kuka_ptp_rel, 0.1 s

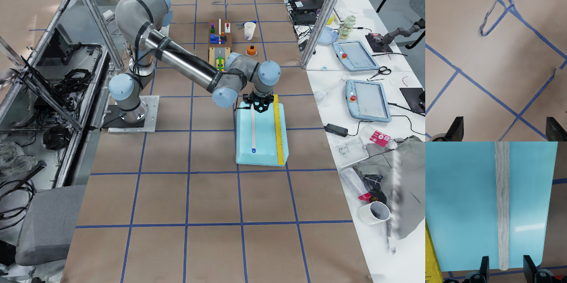R joints 64 -67 87 -104 -73 -292, 637 -447 167, 2 31 -95, -100 9 1, 41. L joints -40 -81 -106 -82 89 12, 374 613 285, 0 0 -100, 62 -78 0, 87. Camera 434 -1117 997, 0 49 -87, 100 -1 -1

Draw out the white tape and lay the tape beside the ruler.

R: PTP_REL {A1 -0.10, A2 -0.11, A3 -0.30, A4 0.45, A5 -0.01, A6 -0.11}
R: GRIP(40.3)
L: GRIP(87.6)
